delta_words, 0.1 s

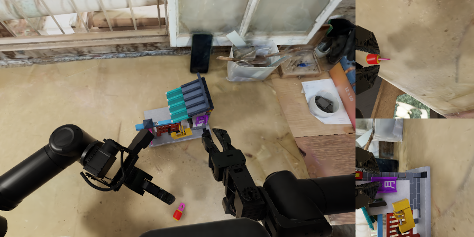R 104 580 214, -17 50 85, -98 -1 -19, 14. L -24 664 20, 64 69 -34, 60 -73 -34, 21. Camera 718, 0 91 40, 100 0 0

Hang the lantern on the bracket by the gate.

R right 0 open 1 L right 2 down 1 cw 1 tipleft 1 close 1
